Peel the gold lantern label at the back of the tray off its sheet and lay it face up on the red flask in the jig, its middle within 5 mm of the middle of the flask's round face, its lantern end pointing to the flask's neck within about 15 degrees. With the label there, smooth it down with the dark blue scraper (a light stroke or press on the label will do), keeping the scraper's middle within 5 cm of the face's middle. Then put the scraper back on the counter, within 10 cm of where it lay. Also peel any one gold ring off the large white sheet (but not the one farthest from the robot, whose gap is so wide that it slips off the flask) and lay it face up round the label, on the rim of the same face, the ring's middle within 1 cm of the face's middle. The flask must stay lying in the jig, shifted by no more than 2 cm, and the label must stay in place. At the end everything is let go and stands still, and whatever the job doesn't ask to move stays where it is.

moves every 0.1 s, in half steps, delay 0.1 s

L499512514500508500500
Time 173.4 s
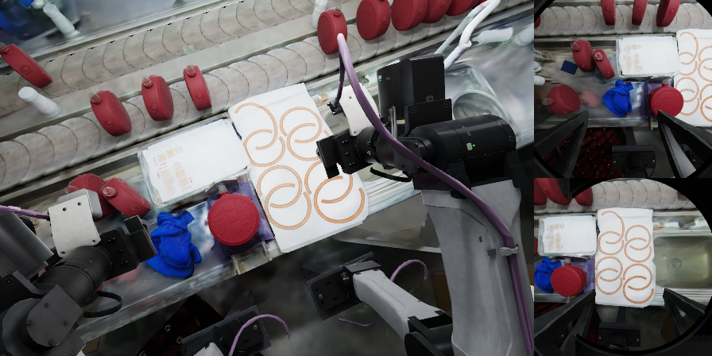C573 R537611301479588543591501542090 L437610256482587545593499538090

L499524526500518500500
L497544548502530499492
L500560564502542499492
L502548556504536500500
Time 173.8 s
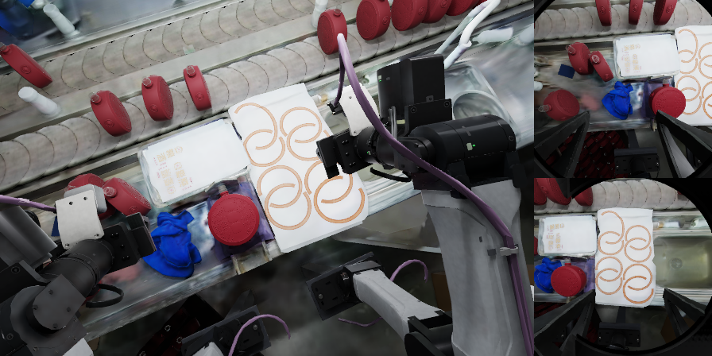C573 R537611301479588543591501542090 L436615261487588546596499529083

L501544562507540500495
L504540567510544501495
L505536557507538500500
L507546561506542499494
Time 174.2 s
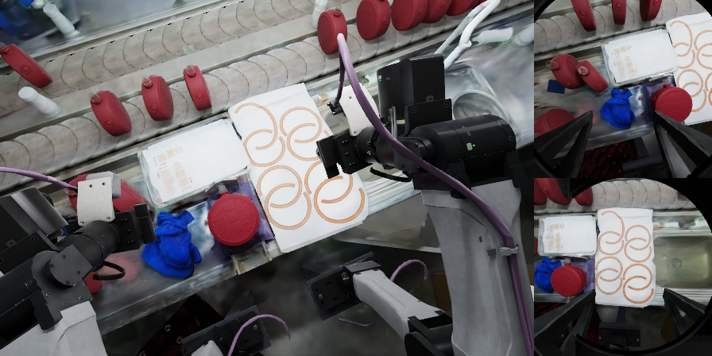C573 R537611301479588543591501542090 L434622269495587549599499513078

L509548564507546500494
L509540555506540499500
L511546559506542499495
L510548561506546499495
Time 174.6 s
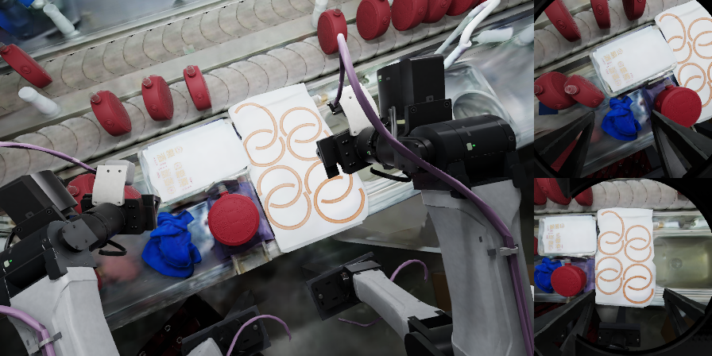C573 R537611301479588543591501542090 L434629277503587550600499495071

L511540551506540499500
L510542557508542498494
L507536565512546500494
L508524558512540500500
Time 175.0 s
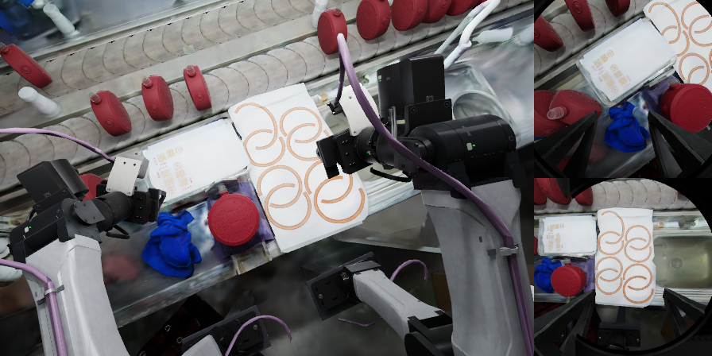C573 R537611301479588543591501542090 L434639285513587548597498477063

L509530564511542498495
L512532565511546498495
L510524557511538498500
L511534556508542498494
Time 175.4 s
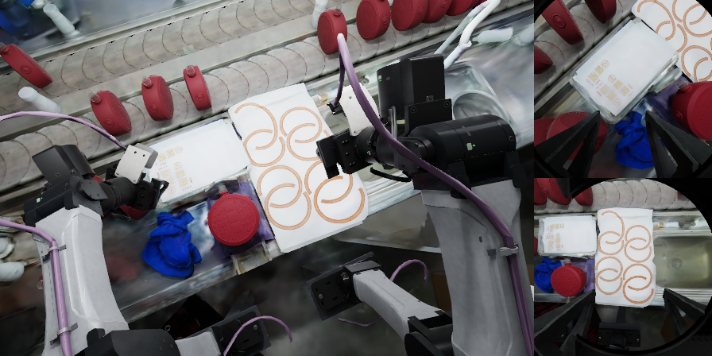C573 R537611301479588543591501542090 L433646294522586547591499459059

L514538557507546496494
L513528550507540496500
L515542547505542493495
L516546544502544492495
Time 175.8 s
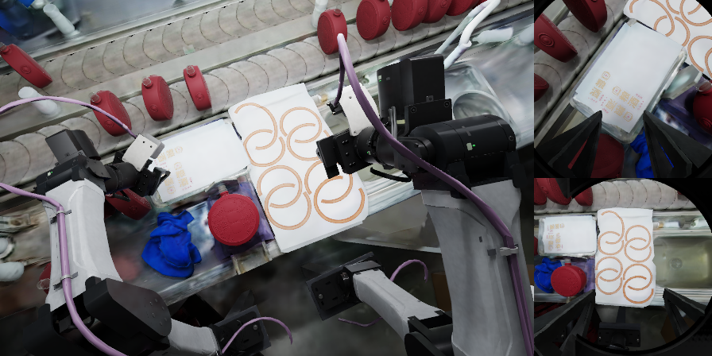C573 R537611301479588543591501542090 L432652303528585545583502444052

L514532536503536494500
L514542533502534492500
L516544528498532489500
L513534527499526491500
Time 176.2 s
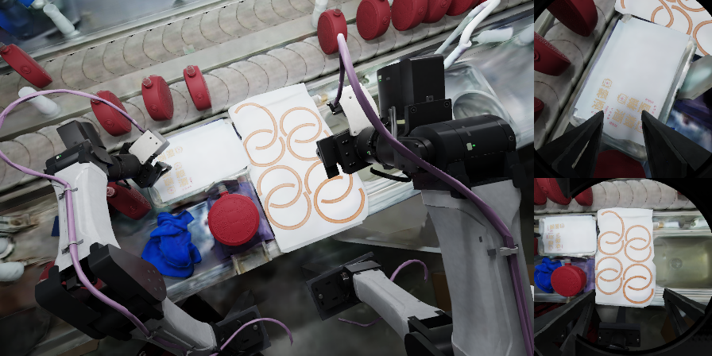C573 R537611301479588543591501542090 L429658311534584542573504432049

L513540523498522489500
L516538512496520489500
L512532516496518489500
L515526510496514489500
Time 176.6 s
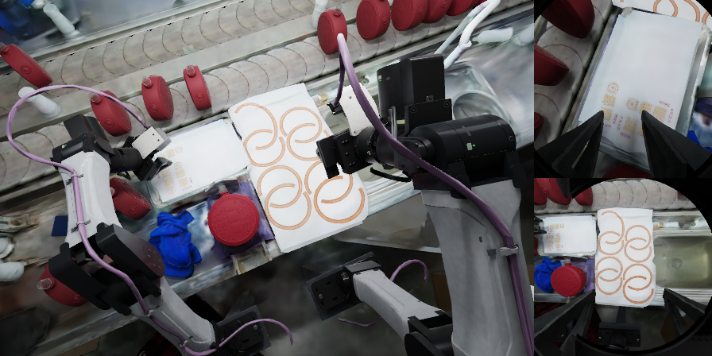C573 R537611301479588543591501542090 L427664316537584540567506426049

L519526501495512487500
L520522498495512487500
L517520502495510487500
L517522502495510487500
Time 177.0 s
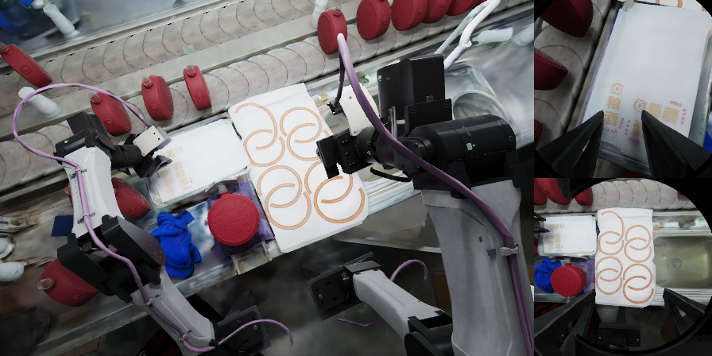C573 R537611301479588543591501542090 L426667318538584539564506423049

L519522496495508487500
L519522496495508487500
L520518495495508487500
L519514496495506487500
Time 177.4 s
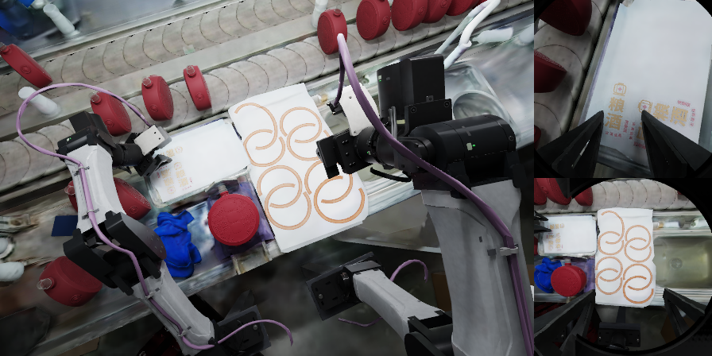C573 R537611301479588543591501542090 L425669320539584538562506422049

L519514493495506487500
L520512491493504488500
L522510490493504488500
L522510490493504488500
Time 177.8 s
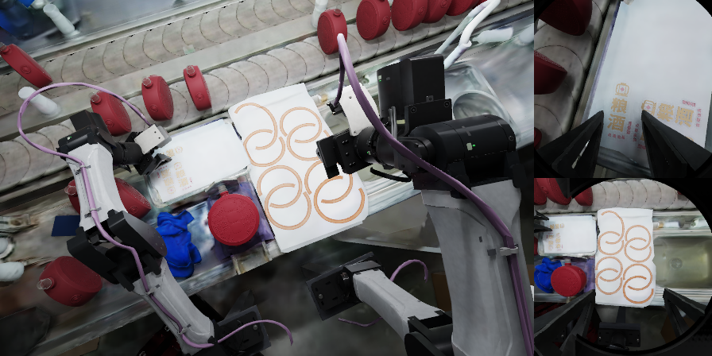C573 R537611301479588543591501542090 L425670320539584537562506421049

L522510490495504487500
L522510490495504487500
L519510489494504490500
L514506492495502491500
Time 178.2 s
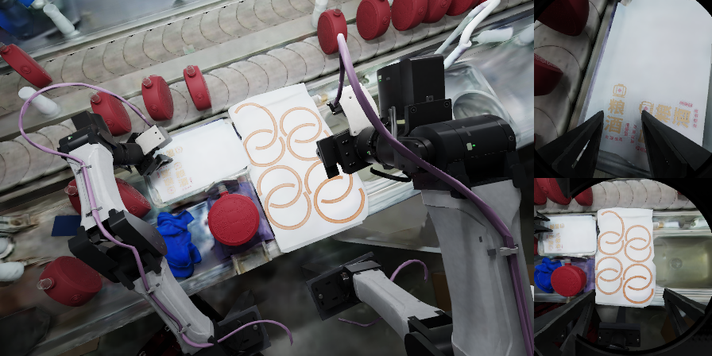C573 R537611301479588543591501542090 L426671319543583535561502421049

L508500498
L504496500
L501496502
hold
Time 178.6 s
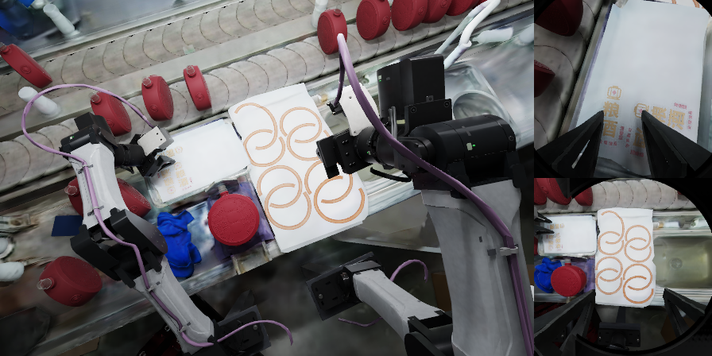C573 R537611301479588543591501542090 L428671319545583534560500420049

hold
hold
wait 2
L493510508499498503500
L487518514498496504500
